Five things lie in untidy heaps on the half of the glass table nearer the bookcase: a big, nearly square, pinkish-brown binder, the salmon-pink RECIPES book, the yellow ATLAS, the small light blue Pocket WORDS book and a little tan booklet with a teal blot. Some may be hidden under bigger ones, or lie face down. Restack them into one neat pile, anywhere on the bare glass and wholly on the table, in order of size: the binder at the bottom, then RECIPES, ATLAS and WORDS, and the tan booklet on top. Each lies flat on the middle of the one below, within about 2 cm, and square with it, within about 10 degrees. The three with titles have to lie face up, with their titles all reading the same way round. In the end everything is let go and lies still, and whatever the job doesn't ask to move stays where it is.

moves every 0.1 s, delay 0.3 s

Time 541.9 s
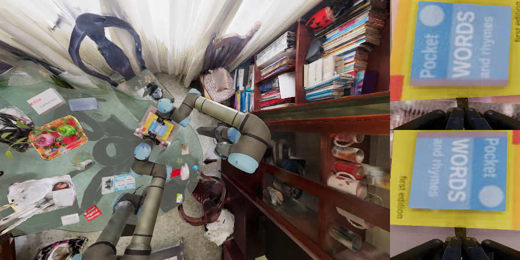C604 R491735263493599486411500546000 L472736226507599515589500455000

R499500495 L502498504
R498500495 L502498504
R498500495 L502498504
R498500495 L502498504
R500501498 L501498501
R501501500 L500499499
R502500502 L499497497
R503498505 L498497495
R504491507 L496491493
R504484507 L496486492
R502474506500499500540 L496477494499500500540
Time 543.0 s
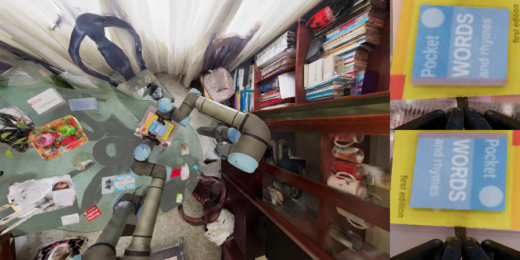C604 R491735263492599485411500545000 L472735225508598516589500455000

R502470505500499500540 L497471496499500500540
R508467517500500500540 L514468491498492501540
R514469530500500501540 L531469485496485501540
R518469540500500501540 L545470481495480501540
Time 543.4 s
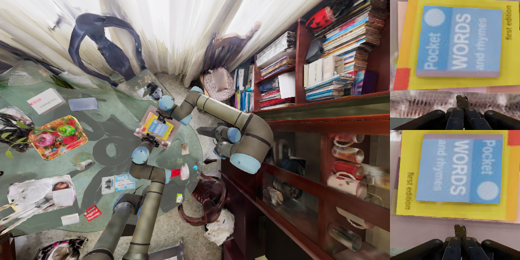C604 R492729265493599484411501545007 L471729223508599515589500455006

R518469540500500500540 L545470482494481501540
R519468540500500500537 L545471482494481501538
R519469540500500500524 L544471482494481501525
R519469540501500500512 L544471481494480501513
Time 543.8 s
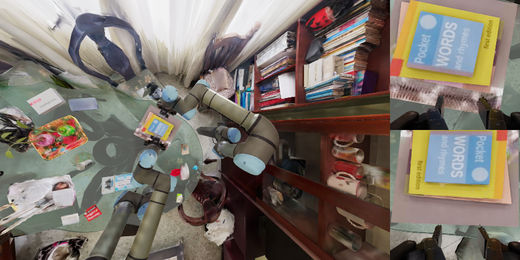C604 R497718276492598484410500544057 L482717218505599511596499472055

R518469539 L544470481494480501500
R512480525 L529481488496488501500
R505491511 L512492495499495500500
hold
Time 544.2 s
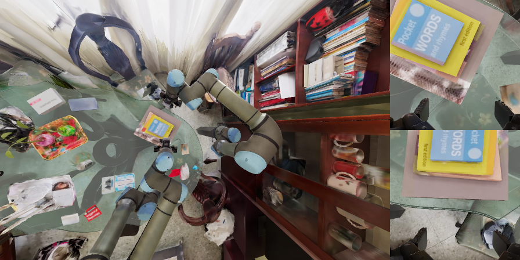C604 R504707290493598484411500545087 L498707211501600504600499496087

hold
hold
hold
L509511500
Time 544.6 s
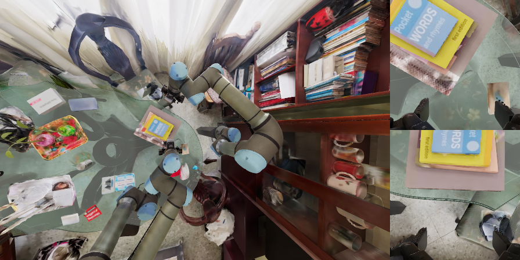C604 R506703294493599485411500545087 L503703209501600503600499504087

L531535499499498500500
L559566492498496500500
L575589480498495500500
L574595467498495501500
L559584463499495501500
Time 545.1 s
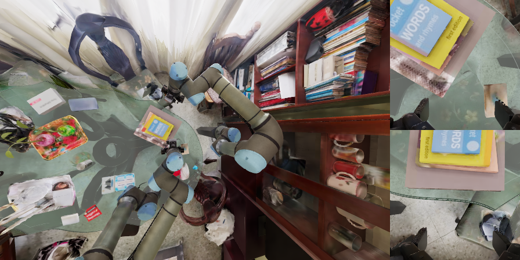C604 R506703294493599485411500545087 L513714209501600502600499506087

L537557470499496501500
L516527485
L504507496
hold
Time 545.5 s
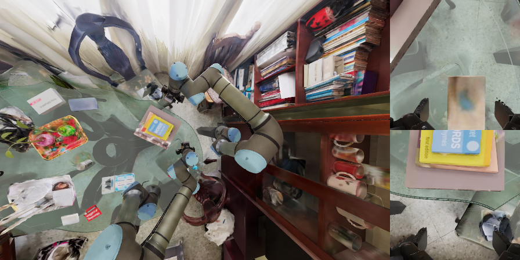C604 R506703294493599485411500545087 L534741198500600500599500512087

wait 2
L500502500
L500503500
L500504500
L499504500
L499504500
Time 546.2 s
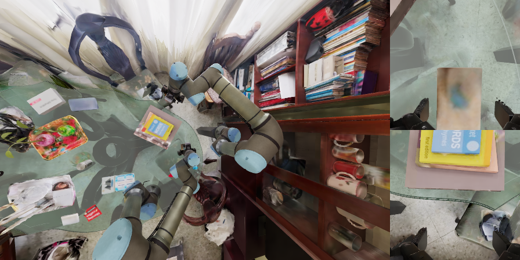C604 R506703294493599485411500545087 L537746196500600500599500513087

L499504500500501500500
L499504500
L499504500
L499503500
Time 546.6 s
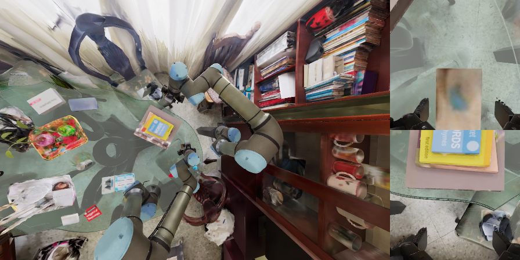C604 R506703294493599485411500545087 L537747196500600500599500513087

L499503500
L499503501
L499504501
L499503500
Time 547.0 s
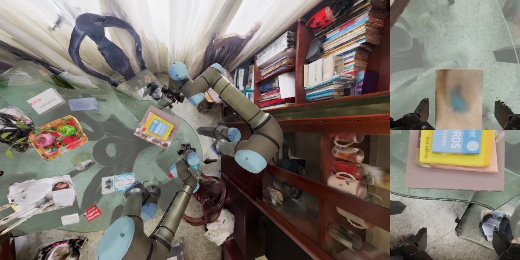C604 R506703294493599485411500545087 L536748196500600500599500512087

L499503500
L499503500
L499503500
L499502499
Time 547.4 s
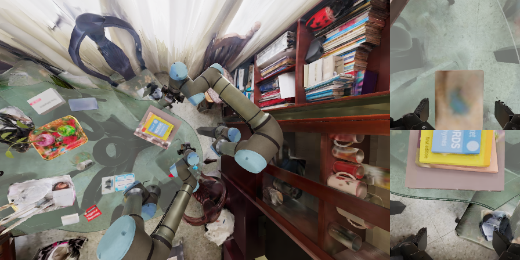C604 R506703294493599485411500545087 L536749196500600500599500512087

L499501499500501500460
L499501500500501500460
L500500500500500500460
L500500500500500500472
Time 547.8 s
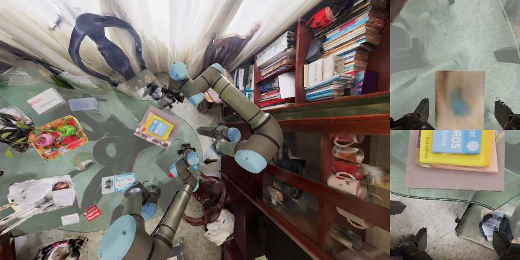C604 R506703294493599485411500545087 L536750196500600500599500512086

L500500500500500500479
L500500500500500500479
L500500500500500500479
hold
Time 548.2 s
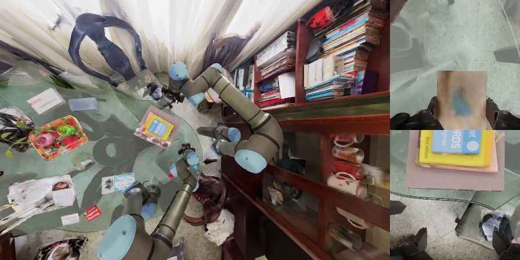C604 R506703294493599485411500545087 L536750196500600500599500511064

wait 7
L499493500
L498485501
L489471510500494500490
L480463518500488500490
L469456527500481500490
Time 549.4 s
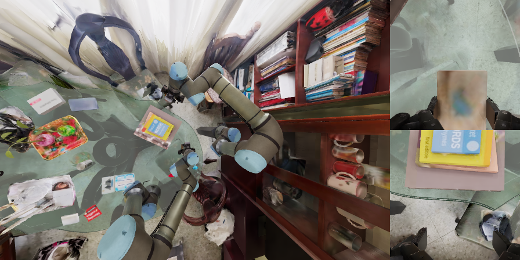C604 R506703294493599485411500545087 L536749196500600500599500511064

L466455529500479500490
L477471520500485500490
L491487509500494500490
hold
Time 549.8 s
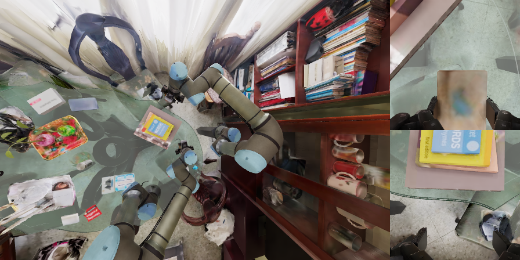C604 R506703294493599485411500545087 L527734204499600500595501530064

hold
hold
L493499509500495500490
L474495533500483500490
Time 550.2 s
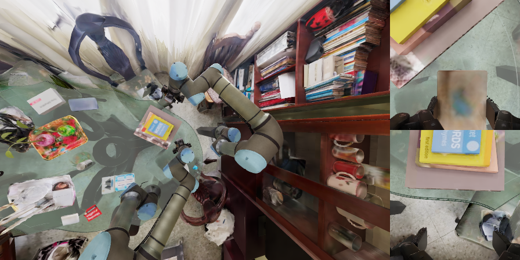C604 R506703294493599485411500545087 L524731207500600500594500535064

L446491563500468500490
L418487582500458500490
L402488582500455500490
L403490568500459500490
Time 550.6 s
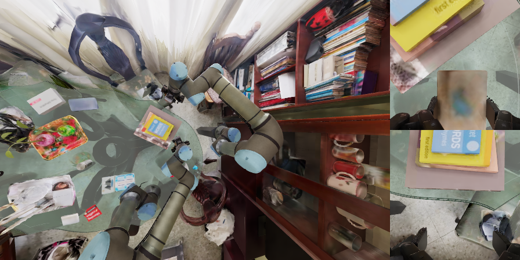C604 R506703294493599485411500545087 L519729214500600500589500546064

L429494543500472500490
L465497519500487500490
L491499504500497500490
hold
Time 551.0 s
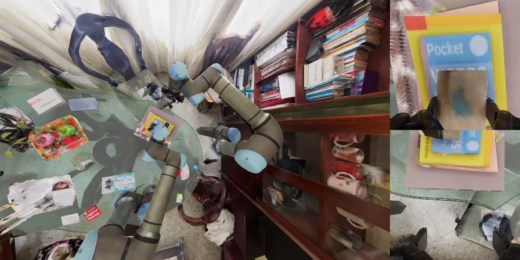C604 R506703294493599485411500545087 L486725241500600500554500584064

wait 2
L500502500
L500504500
L500506500
L500507500
L500506500
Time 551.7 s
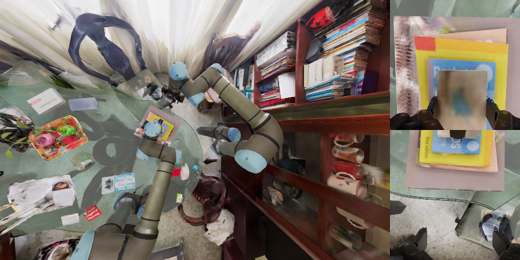C604 R506703294493599485411500545087 L481725244500600500548500588064

L500505499
L499504499
L499504499
L500504500
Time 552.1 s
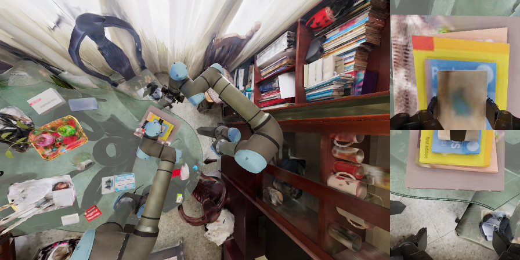C604 R506703294493599485411500545087 L481727244500600500548500588064

L500504499
L500504499
L500504499
L500504500
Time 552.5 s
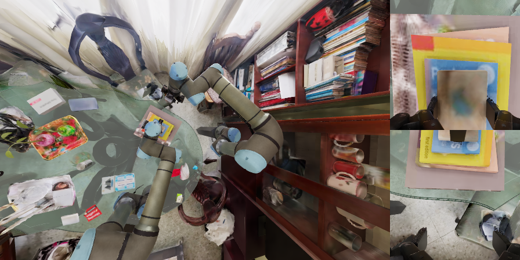C604 R506703294493599485411500545087 L481728244500600500548500588064

L500503500
L500503499
L499503499
L500504499
